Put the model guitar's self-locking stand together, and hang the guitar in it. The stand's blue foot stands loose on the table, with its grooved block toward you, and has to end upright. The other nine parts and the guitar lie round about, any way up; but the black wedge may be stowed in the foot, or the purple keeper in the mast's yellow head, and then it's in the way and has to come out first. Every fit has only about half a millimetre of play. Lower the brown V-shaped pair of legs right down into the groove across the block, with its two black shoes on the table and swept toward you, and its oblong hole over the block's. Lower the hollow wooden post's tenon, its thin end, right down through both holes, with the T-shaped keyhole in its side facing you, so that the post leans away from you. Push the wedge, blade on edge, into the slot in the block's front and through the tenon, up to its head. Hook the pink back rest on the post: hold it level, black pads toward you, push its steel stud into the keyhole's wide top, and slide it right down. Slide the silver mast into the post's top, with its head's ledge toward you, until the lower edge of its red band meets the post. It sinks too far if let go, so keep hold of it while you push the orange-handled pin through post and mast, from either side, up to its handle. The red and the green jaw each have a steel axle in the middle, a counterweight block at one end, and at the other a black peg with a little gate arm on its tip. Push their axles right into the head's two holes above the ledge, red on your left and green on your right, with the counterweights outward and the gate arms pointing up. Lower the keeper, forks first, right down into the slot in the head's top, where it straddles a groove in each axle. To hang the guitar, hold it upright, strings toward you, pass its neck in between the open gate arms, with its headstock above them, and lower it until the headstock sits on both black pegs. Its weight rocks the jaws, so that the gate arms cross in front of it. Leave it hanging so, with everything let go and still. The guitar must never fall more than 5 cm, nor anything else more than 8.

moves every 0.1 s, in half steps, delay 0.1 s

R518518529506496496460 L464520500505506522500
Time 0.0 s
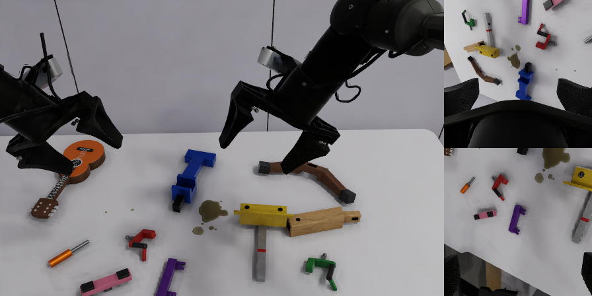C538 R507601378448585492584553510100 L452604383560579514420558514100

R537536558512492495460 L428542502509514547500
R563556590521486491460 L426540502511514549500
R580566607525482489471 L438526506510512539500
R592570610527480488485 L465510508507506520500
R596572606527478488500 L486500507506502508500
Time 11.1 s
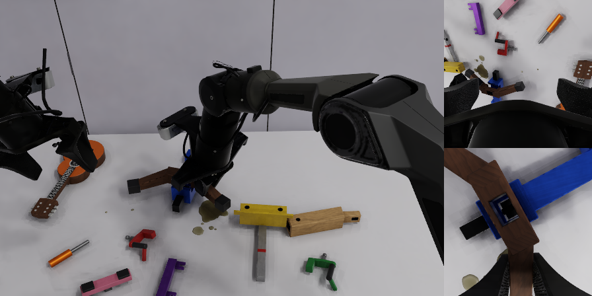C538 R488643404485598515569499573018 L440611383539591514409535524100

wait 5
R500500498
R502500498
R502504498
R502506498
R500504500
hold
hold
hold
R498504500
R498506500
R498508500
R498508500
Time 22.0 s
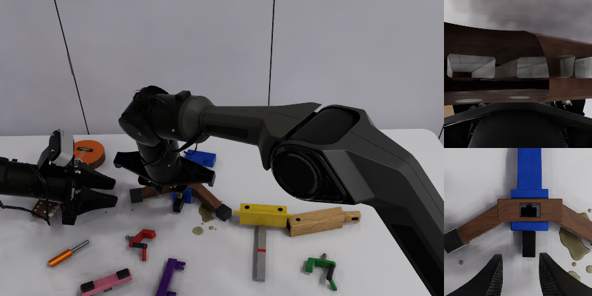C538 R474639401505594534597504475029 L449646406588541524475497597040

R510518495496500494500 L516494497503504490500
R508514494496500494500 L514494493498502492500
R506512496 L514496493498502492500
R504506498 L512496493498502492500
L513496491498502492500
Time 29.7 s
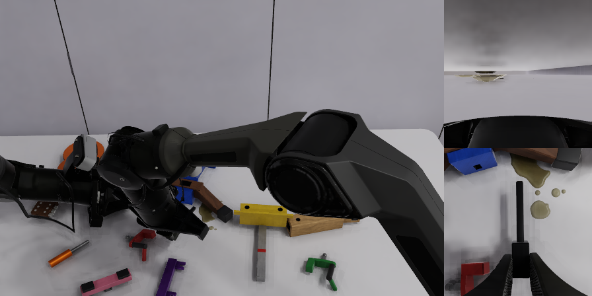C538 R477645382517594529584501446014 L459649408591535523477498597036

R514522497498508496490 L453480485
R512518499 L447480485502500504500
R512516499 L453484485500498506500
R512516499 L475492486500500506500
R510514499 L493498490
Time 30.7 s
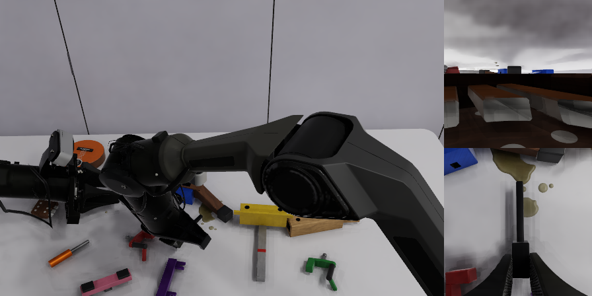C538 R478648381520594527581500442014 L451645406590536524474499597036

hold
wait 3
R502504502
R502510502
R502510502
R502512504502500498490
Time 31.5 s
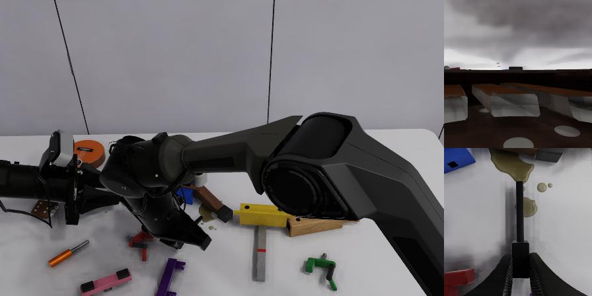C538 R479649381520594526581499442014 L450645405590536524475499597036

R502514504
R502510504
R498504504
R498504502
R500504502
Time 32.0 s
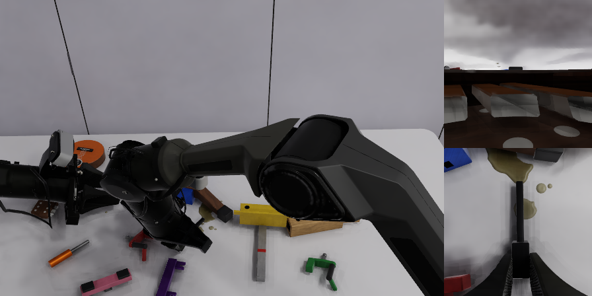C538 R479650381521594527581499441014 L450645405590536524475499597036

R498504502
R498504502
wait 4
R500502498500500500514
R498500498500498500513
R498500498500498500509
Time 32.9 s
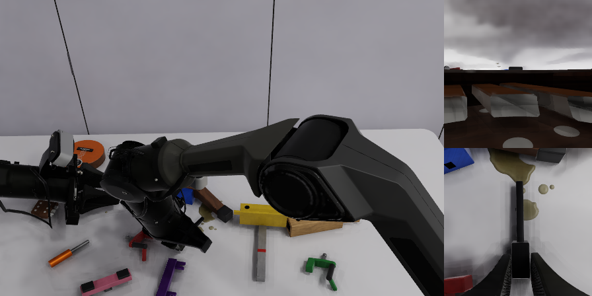C538 R479650382521594528581499442020 L450645405590536524475499597036

R498496500
R500492502
R500492502
R500492502
R498492502
R498492502
R498492502
R500494502
R500494502
R498494500
R498494500
R500496500
hold
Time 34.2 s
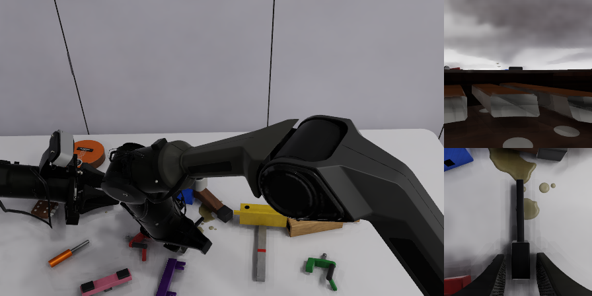C538 R479651381520594528581499442025 L450645405590536524475499597036

hold
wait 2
R498478496
R496456492500502500500
R509430513502508506500
R522414533505514512500
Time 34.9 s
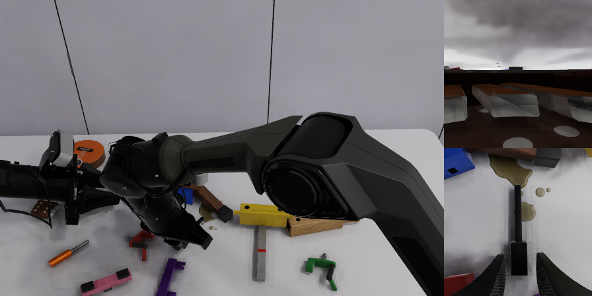C538 R479646382521594528581500441025 L450645405590536524475499597036

R546404561507522518500
R571404580509530521500
R589408583509532521500 L524464497504506506509
R596410578511532521500 L550428495507510512509
R598412568513530523500 L575390486511514519500
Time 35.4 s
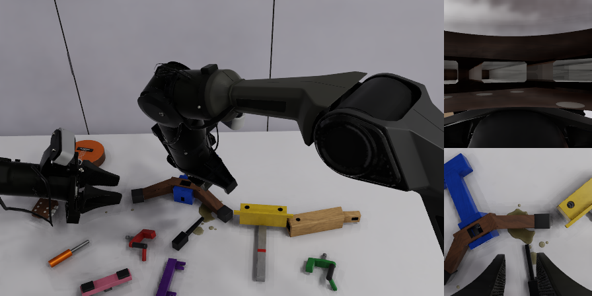C538 R492625396515593533568515428025 L452642405590538523477496597042

R599412562515530523500 L586372477513514521500
R603410556517530523500 L598394474504510526500
R605410550517530523500 L604422474498506530500
R610410541519530521500 L625464485488494537500
R612412535519528521500 L640490498486484541500
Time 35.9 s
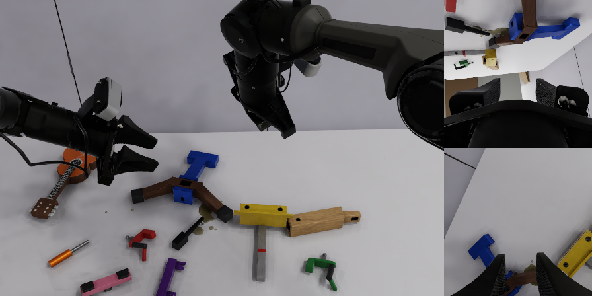C538 R518602410511590542546533417025 L475620400582555516489488599045

R607418524519528519500 L650484513492474536500
R601422518519526517500 L651470521502468526500
R570448510515518513500 L647446517509466511500
R540470506509510511500 L644432513514466499500
R512490505504504508500 L630464496504478498500
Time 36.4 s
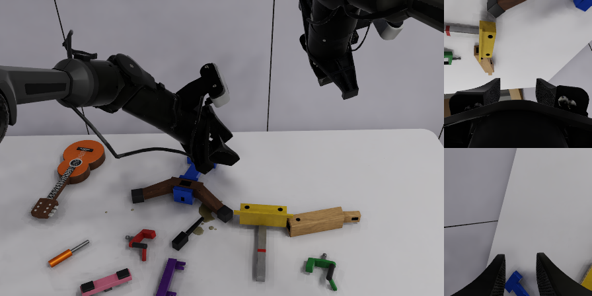C538 R538587413511586550529546416025 L505616400567569525479485597045

R498500504502502506500 L619496483496488502500
R492504504 L594562464481498517500
R492504504 L575612450470504528500
R492504504 L555634449468504534500
R492504504 L541634454472502534500
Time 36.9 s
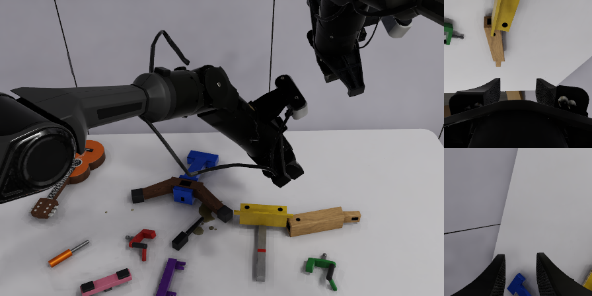C538 R539586413511585551527547416025 L528622393560577522478490597045

R492502502 L525592475483498523500
R494502502 L517552491491496514500
R496502500 L508518504498496504500
L505500510
L504498508
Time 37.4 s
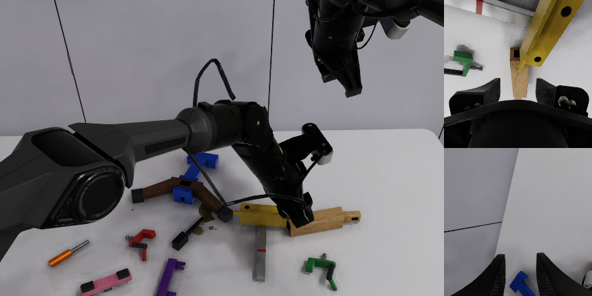C538 R539587414509585552527548416025 L532638387548587512480497598045

L504500506
L502500506
L502500506
L502500506
L500500504
hold
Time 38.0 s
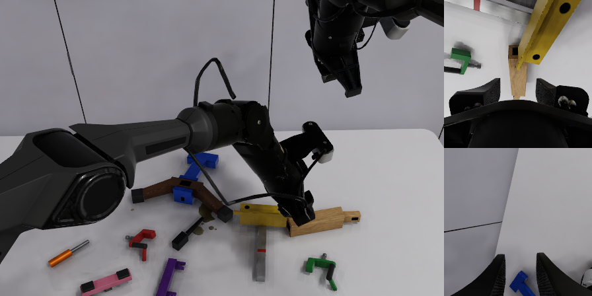C538 R539587414509585552526548416025 L532638387548587513479497598045

hold
L508510502
L516522503
L516520503
L516520499
L516518499
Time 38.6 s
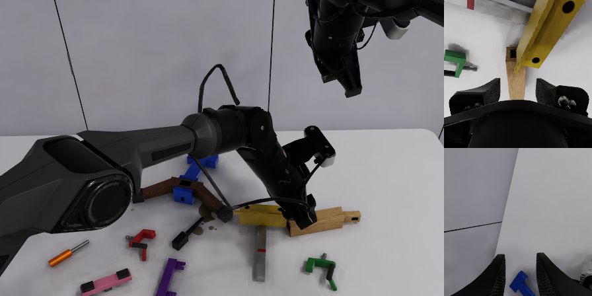C538 R539587414509585551526548416025 L534641388548587513478497598045

L516516499
L514516499
L512514499
L510514499
L510512497
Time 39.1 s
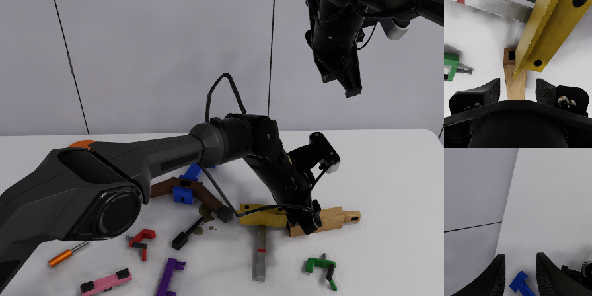C538 R539587414509585551526548416025 L536645389548586514478497598045

L508510496
L508508494
L506506494
L504502494
L502500494
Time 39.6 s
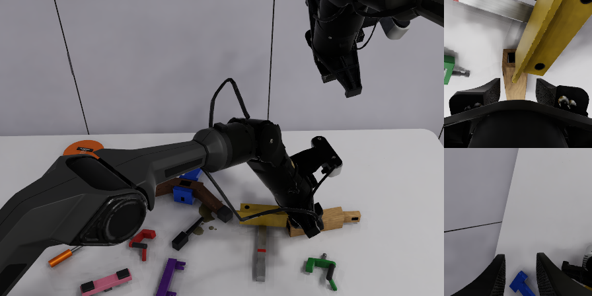C538 R539587414509585551526548416025 L537647390548586514478497598045

L502500494
L502500494
L502500496
L502500496
hold
L500500498500500500460
L500500500500500500460
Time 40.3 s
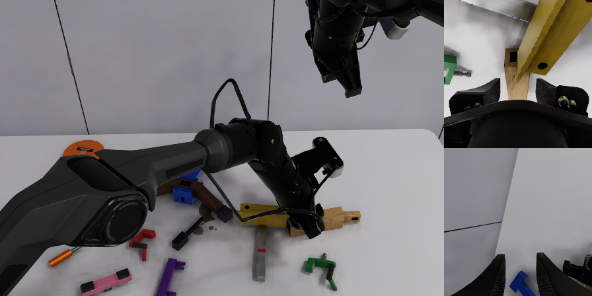C538 R539587414509585551526548416025 L538647389548587513479497598037

L500500500500500500471
L500500500500500500476
L500500500500500500476
L500500500500500500476
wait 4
L496478496498498500490
L494458492494496500490
L478444463472484500490
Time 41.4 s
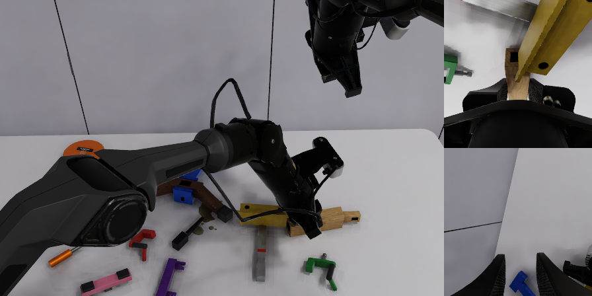C538 R539587414509585551526548416025 L537646389548587513478498598026

L462436436454474499490
L446436401432460500490
L437440380420452499490
L431442382416446501490
L431438388418442501490
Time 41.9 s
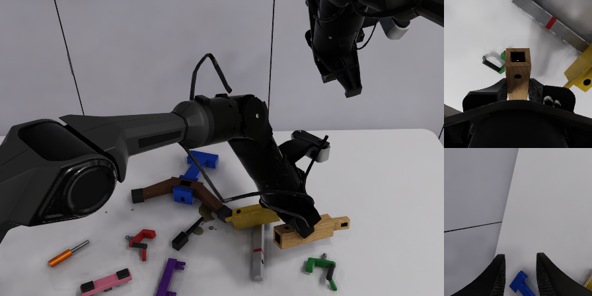C538 R539587414509585551526548416025 L528634372545589490457531585026

L429436444428432498490
L430434498440420494490
L427434544450412493490
L422436568454406491490
L420438573457406489490
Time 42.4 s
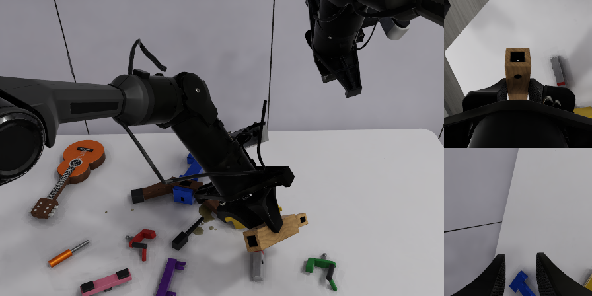C538 R539587414509585551526548416025 L512620368556580479424560525026

L417440577457404487490
R467528484487488511512 L414442571457406485490
R436556466475476521513 L412442567455406483490
R395578444464464536506 L408444563455406479490
R372588430457458546500 L404444558455408477490
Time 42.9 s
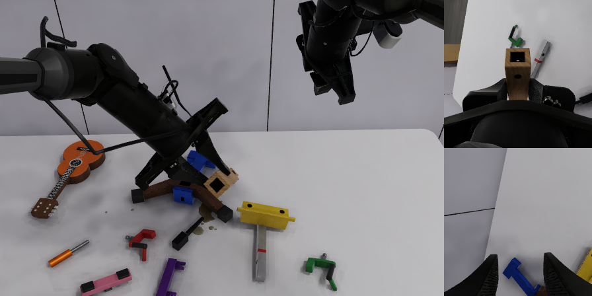C538 R530593409496591542529542414037 L493610382569573499434561457026

R356578423459456558500 L401446554455408473490
R346562421460458566500 L399448550456408471490
R346536431468464574500 L401452542460414472490
R351516441473472579500 L406456536462418470490
R366492464481486583500 L432466524473442476490
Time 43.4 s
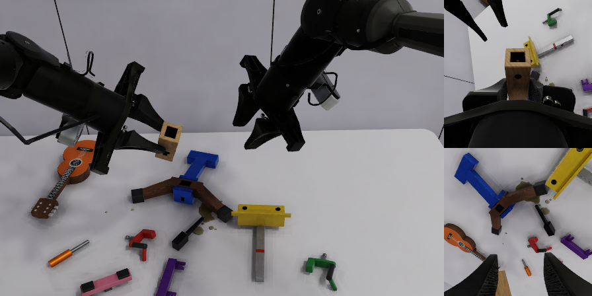C538 R500606392447584509536532413037 L472601391573564523485548413026

R381476483487498583500 L457478517483462483490
R407468513494512576500 L479486509493480490490
R428464532496520570500 L490492505496490494490
R458474536499520548500 L494494504498494496490
R478484531500516530500 L494494504500494498490
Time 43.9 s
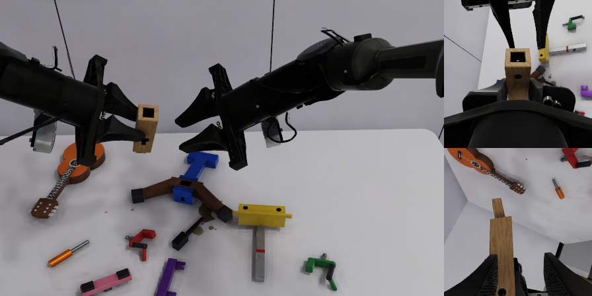C538 R480601393413548510512539409037 L467599393573562530501542409026

R493492520501508514500 L496494504
R499498512502504506500 L496494504
R502502506 L496496504
R502502506 L498496504
R502502504
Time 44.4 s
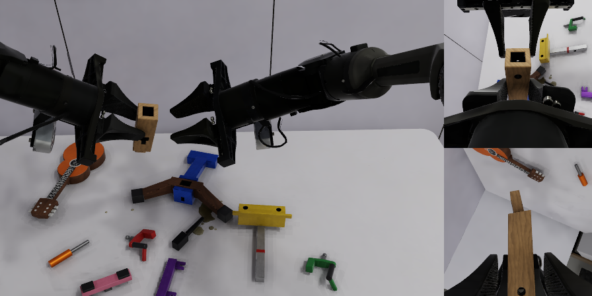C538 R479600394411543513506540409037 L467598393573562530503541409026

R502502504
R502502504
hold
hold
hold
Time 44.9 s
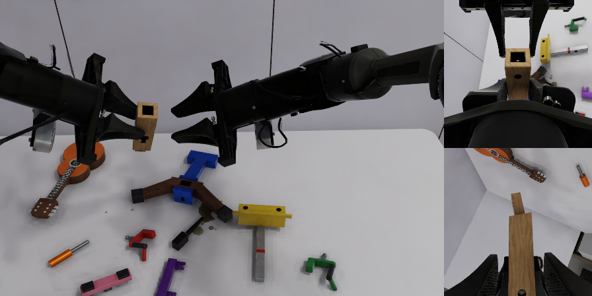C538 R480600395411543513506541409037 L467598393573562531503541409026

hold
R490504499
R480510501
R470514502
R462512504
R458508506
R459506508
R468502506
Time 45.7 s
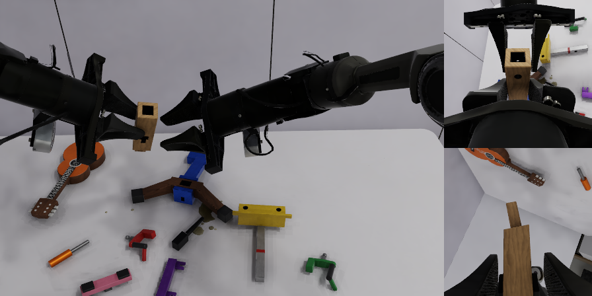C538 R474605396411544513506539408037 L467598393573562531503541409026

R474500506
R476498505
R476498505
R476498503
R480496503
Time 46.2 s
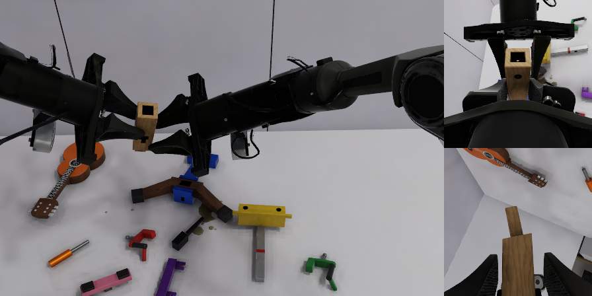C538 R470607397411544513506539408037 L467598393573562531503541409026

R482496503
R482496503
R486494503
R490492501
R492492502
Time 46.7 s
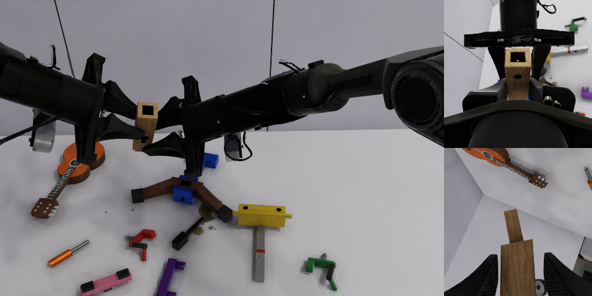C538 R468607397411544513506539408037 L467598393573562531503541409026

R492490502
R492490502
R492490502
R494492500
R498496500
R498498500502498500463
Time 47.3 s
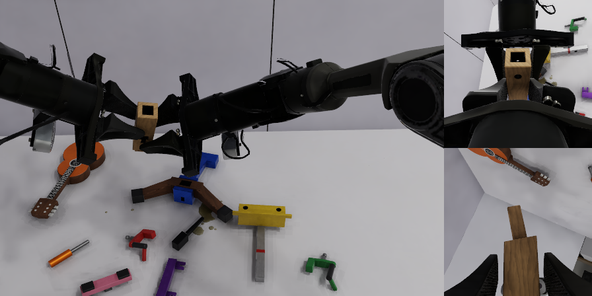C538 R467607397411543514506540409037 L467598393573562531503541409026

R500498500500498500463
R500500500500498500476
R500500498500498500476
R500500498500500500476
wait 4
L500500498500500500514
L502500498500500500513
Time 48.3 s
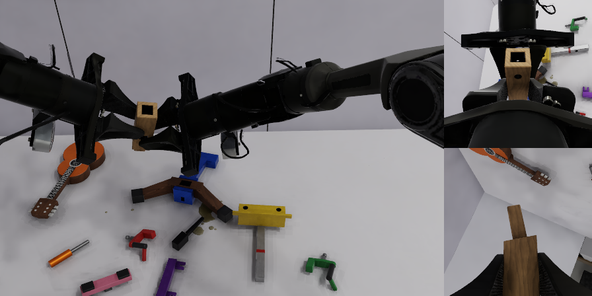C538 R467606397411543513506541409026 L467598393572562531504542409026

L502500498500500500510
hold
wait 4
R513516519480508497490 L484488493
R526534536458516492490 L465474486
R541556555435530486490 L445476481500502508500
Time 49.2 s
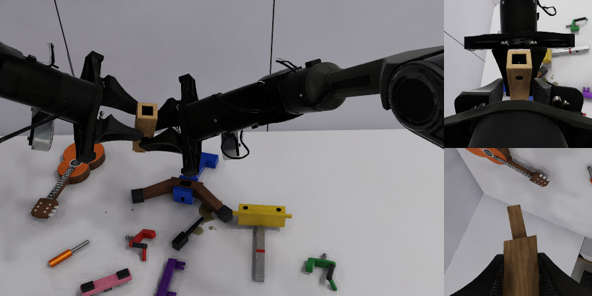C538 R467608399412545513504534406026 L465595393572561533505543410037

R556572565423538483490 L435488474499506514500
R564580566423544481490 L421536481502510538500
R566582562427546482490 L408574493503514558500
R550572541449534485490 L396592502506518570500
R533562526469520490490 L391594512506520572500
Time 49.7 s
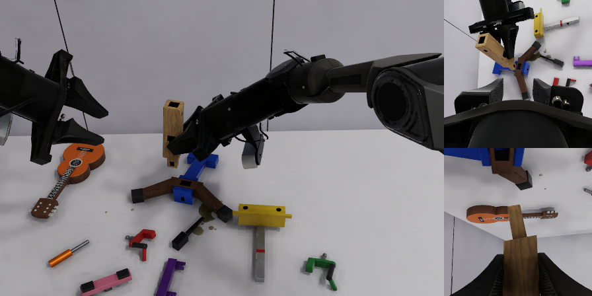C538 R478622410420559511480491403026 L451599390560574530492543410037

R515542511484508495490 L415570515507516554500
R506526506492504498490 L441544515506512538500
R502512504 L467522510503508520500
R502504504 L482512507501504510500
R502504504 L490508505502504506500
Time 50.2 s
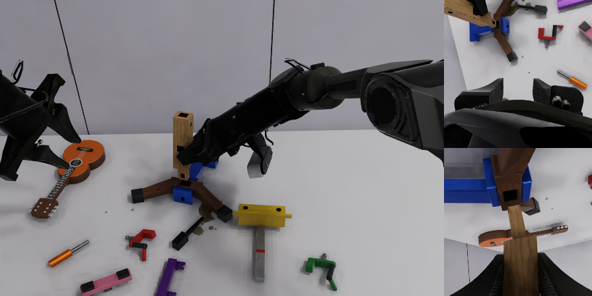C538 R481629411423563510474483405026 L439609391540587528473540413037

R502504504 L492506506502504506500
R504504504 L492506506502504506500
R502502504 L492506506
R502502502 L494504506
L498502504
